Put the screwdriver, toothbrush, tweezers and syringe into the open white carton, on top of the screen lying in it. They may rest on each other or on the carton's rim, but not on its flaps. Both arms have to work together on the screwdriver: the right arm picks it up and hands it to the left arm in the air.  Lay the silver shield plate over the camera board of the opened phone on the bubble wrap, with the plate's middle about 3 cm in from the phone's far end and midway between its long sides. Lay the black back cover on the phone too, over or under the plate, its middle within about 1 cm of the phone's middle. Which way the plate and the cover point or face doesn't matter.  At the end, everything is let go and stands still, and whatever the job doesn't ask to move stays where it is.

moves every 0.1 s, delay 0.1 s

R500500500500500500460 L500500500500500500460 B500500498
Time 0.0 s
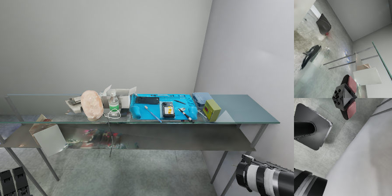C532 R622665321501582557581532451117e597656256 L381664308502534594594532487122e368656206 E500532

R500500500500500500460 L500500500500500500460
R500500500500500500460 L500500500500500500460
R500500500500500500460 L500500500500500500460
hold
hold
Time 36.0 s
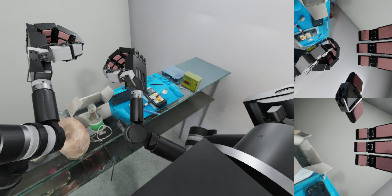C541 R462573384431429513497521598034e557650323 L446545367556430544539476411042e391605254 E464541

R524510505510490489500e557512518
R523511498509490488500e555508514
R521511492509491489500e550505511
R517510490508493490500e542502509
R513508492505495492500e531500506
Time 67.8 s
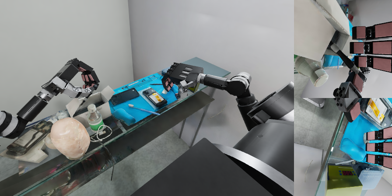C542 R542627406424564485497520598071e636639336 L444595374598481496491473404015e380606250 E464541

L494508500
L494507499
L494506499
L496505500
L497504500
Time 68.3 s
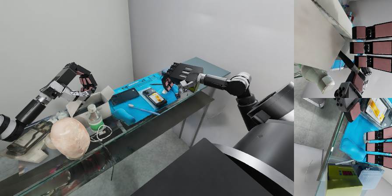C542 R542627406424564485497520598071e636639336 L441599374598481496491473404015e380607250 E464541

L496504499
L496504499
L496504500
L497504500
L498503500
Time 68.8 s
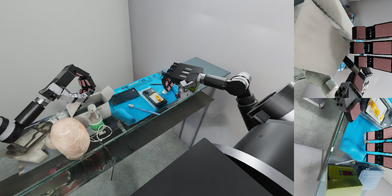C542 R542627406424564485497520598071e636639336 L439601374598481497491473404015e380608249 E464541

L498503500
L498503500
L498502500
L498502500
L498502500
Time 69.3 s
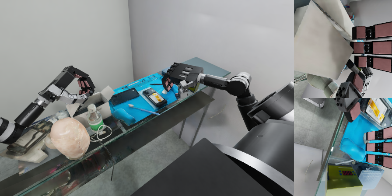C542 R542627406424564485497520598071e636639336 L438603374598481497491473404015e380608249 E464541

L498501500
L499501499
L499502499
L498502500
L498502500
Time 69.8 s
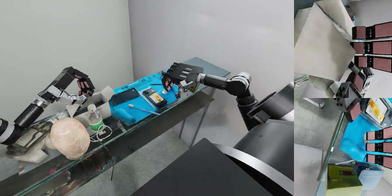C542 R542627406424564485497520598071e636639336 L437604374598481496491473404015e380609249 E464541

L499502500
L499502500
L498501500
L498501500
hold
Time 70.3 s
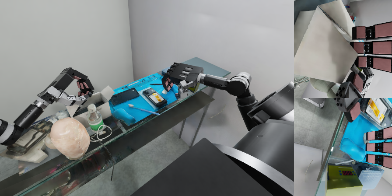C542 R542627406424564485497520598071e636639336 L436605374598481496491473404015e380609249 E464541

hold
hold
hold
L500500500500500500518
L500500500500500500518
L500500500500500500505
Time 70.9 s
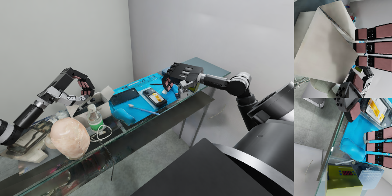C542 R542627406424564485497520598071e636639336 L436605374598481496491473404031e380609249 E464541

hold
hold
hold
hold
hold
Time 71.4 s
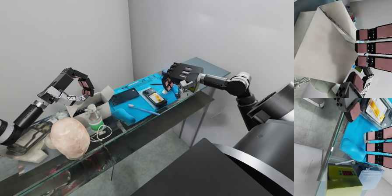C542 R542627406424564485497520598071e636639336 L436605374598481496491473404033e380609249 E464541

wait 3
L500494500500500500507
L500488500500500500507
L500487500
L500487500
L500486500
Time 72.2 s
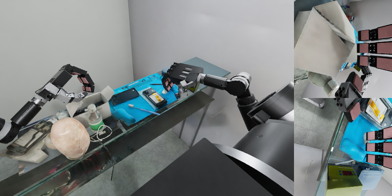C542 R542627406424564485497520598071e636639336 L436600374598481497491473404040e378607249 E464541

L500486500
L500488500
L500494500
hold
hold
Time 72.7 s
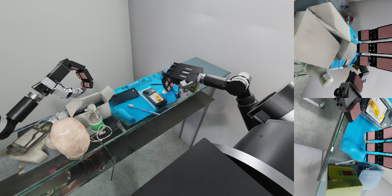C542 R542627406424564485497520598071e636639336 L436595374598481496491473404040e375605249 E464541

hold
L495497498e496500498
L480489492502500500500e484499492
L462478484503499500500e468498484
L449471475503499500500e455497475
L442469464503499500500e447495466
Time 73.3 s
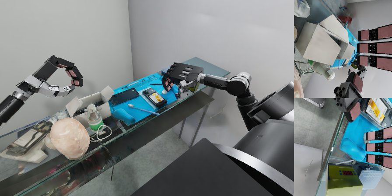C542 R542627406425564485497520598071e636639336 L425588368598480496491476403040e366605243 E464541

L441470453e443495456
L444474445e444494448
L450479441e449493444
L458486439499500502500e456493441
L469492442e465494444
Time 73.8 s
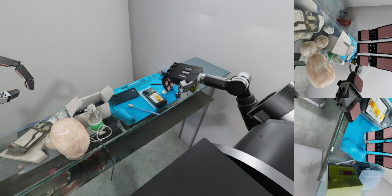C542 R542627406425564485497520598071e636639336 L397573341598480496491477403040e338602220 E464541

L477497450498500501500e474495450
L485500462e483496462
L492501477499499501500e490498476
L497500492e497499491
hold
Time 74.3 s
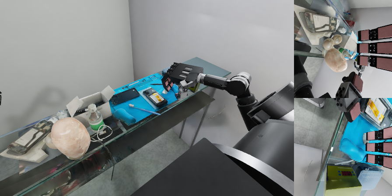C542 R542627406425564485497520598071e636639336 L388572321598481497492474404040e327599200 E464541

hold
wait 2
R500503500
R500506500
R500507500
R500506500
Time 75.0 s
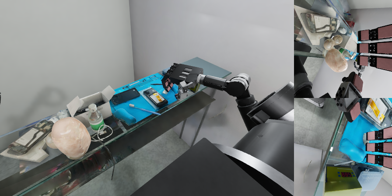C542 R542629406424564485497520598071e637640334 L388572321598481497492474404040e327599199 E464541

R500506499
R500506499
R501505500
R501504500
R500504500
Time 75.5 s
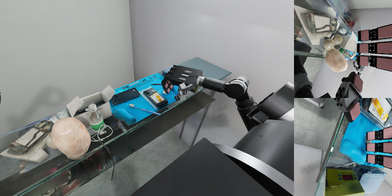C542 R542632406424564485497520598071e637640332 L388572321598481497492474404040e327599199 E464541

R500504500
R500503499
R500502499
R500502500
R500503500
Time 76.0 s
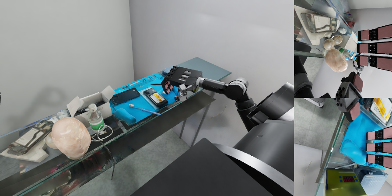C542 R542633406424564485497520598071e637641331 L388572321598481497492474404040e327599199 E464541

R500503500
R500503500
R500503500
R500503500
R500502499
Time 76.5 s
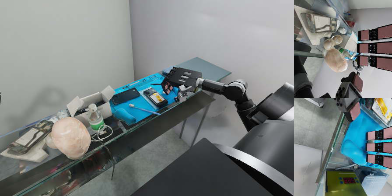C542 R542634406424564485497520598071e638641330 L388572321598481497492474404040e327599199 E464541

R500502499
R500503500
R500503500
hold
hold
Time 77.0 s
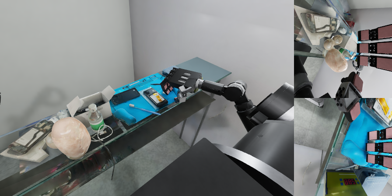C542 R542635406424564485497520598071e638641329 L388572321598481497492474404040e327599199 E464541

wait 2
R499498500
R497495501
R493496503500502500500
R491498503500504500500
R494499501
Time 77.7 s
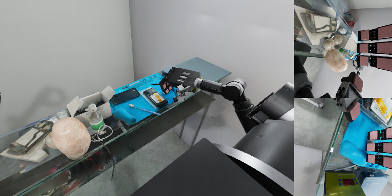C542 R540635407424564486500521598071e635642331 L388572321598481497492474404040e327599199 E464541

R494499502501502500500
R492499503500503500500
R492499501
R494499501501502500500
R494499502501503500500
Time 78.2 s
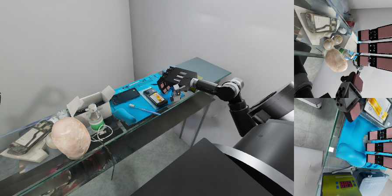C542 R536635408424564490504521598071e628645333 L388572321598481497492474404040e327599199 E464541

R493499502500503500500
R495499501
R495499501500502500500
R496500502
R496499502501502500500
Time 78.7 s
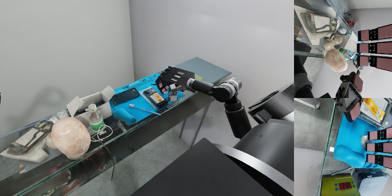C542 R534635408424564493509521597071e622648333 L388572321598481497492474404040e327599199 E464541

R497499501500503500500
R496499500
R496499501501501500500
R498500501
R498500501500502500500
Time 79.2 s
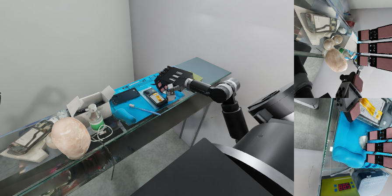C542 R532634409423564496512520597071e617649333 L388572321598481497492474404040e327599199 E464541

R498500501e489504498
R497499501
R497499501500501501500
R498499501500502500500
R498499501
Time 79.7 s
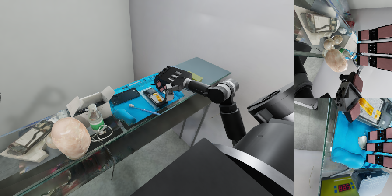C542 R531635410423564498514521597071e614650333 L388572321598481497492474404040e327599199 E464541

R497499501500501500500
R498500501500502500500
R498500501
R497499500500501500500
hold
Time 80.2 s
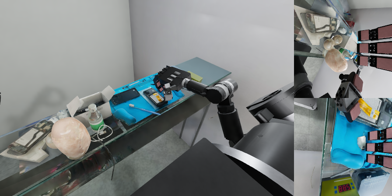C542 R530635410423564500517521596071e611651333 L388572321598481497492474404040e327599199 E464541

hold
hold
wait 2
R501495504501498500500
R502491507501496500500
R503491507500496500500
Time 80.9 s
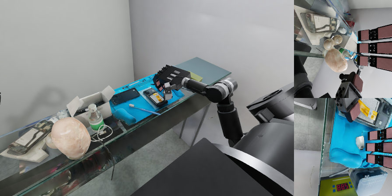C542 R529633411423564499515520597071e611650335 L388572321598481497492474404040e327599199 E464541

R506495509500494500500
R508499511500492500500
R509501511499491500500
R508500510499492500500
R508500509500493500500
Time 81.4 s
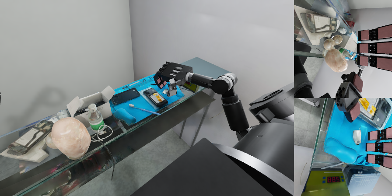C542 R532631416424564488501520598071e620645340 L388572321598481497492474404040e327599199 E464541

R507500508500494500500
R506501507499495500500
R505500507500495500500
R505500507500495500500
R504500506500496500500
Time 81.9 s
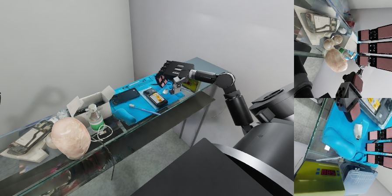C542 R536631419426564479490520597071e626641343 L388572321598481497492474404040e327599199 E464541

R503500504500497500500
R503500503499497500500
R503500504500497500500
R503500504500497501500
R503500503499497501500
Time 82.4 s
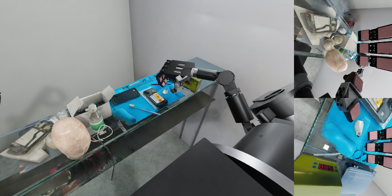C542 R537631422428564474483520597071e628639345 L388572321598481497492474404040e327599199 E464541

R502500503
R502499503500498500500
R502500503
R502500502500498500500
R502500502
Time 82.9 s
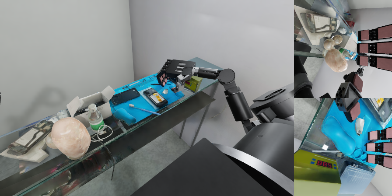C542 R538631423429564471479520596071e628639346 L388572321598481497492474404040e327599199 E464541

R501500502
R501500502500498500500
R502500502
R502499502500499500500
R501500502
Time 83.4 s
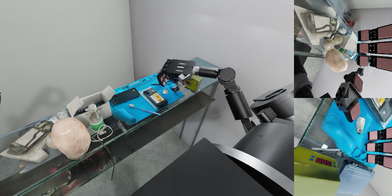C542 R539631424430564469477520595071e627638347 L388572321598481497492474404040e327599199 E464541

R501500502500498500500
R502500502
R502499503500498500500
R501500502
hold
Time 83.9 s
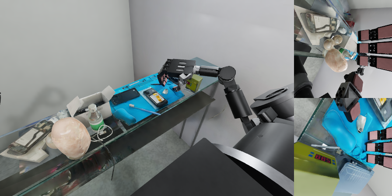C542 R540631425431564467473520594071e627637349 L388572321598481497492474404040e327599199 E464541

hold
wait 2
R499504501502500495500
R498509501503499489500
R499509501502499493500
R500508501
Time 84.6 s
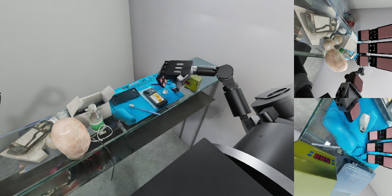C542 R539634425437571468474520595071e627636351 L388572321598481497492474404040e327599199 E464541

R503506496
R506502494
R507500494
R506500495
R506500495
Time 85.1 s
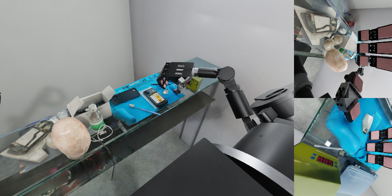C542 R542635423437571468474520595071e629636348 L388572321598481497492474404040e327599199 E464541

R506500495
R505501496
R504501496
R503500496
R503500497
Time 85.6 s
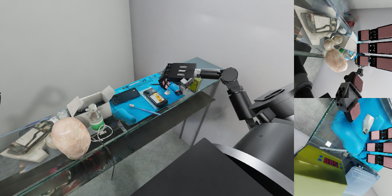C542 R544635421437571468474520595071e632636346 L388572321598481497492474404040e327599199 E464541

R503500497
R503500497
R503500498
R502500498
R502500498
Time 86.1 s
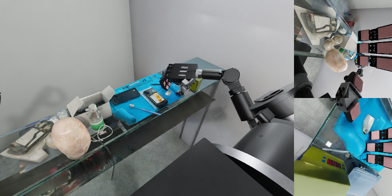C542 R545635420437571468474520595071e633636345 L388572321598481497492474404040e327599199 E464541

R502500498
R502500498
R501500498
R501501498
R502501498
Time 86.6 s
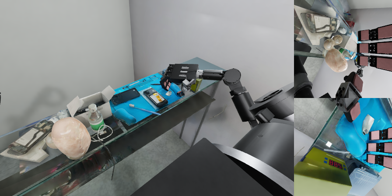C542 R546635419437571468474520595071e634636344 L388572321598481497492474404040e327599199 E464541

R502500498
R502500498
R502500498
R502500499
R502500499
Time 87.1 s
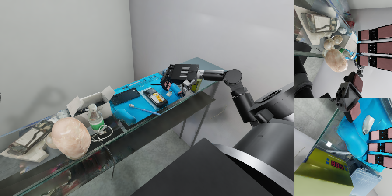C542 R547635418437571468474520595071e635636343 L388572321598481497492474404040e327599199 E464541

hold
hold
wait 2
R499494500
R498489501
R498490501
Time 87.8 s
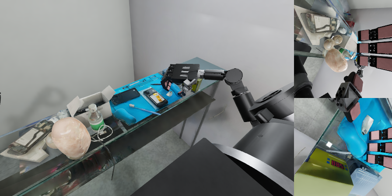C542 R547634417437571468474521594071e635636344 L388572321598481497492474404040e327599199 E464541

R498495496500502499500
R498498492499504498500
R499499491499505498500
R499499492500504498500
R499499493500503498500
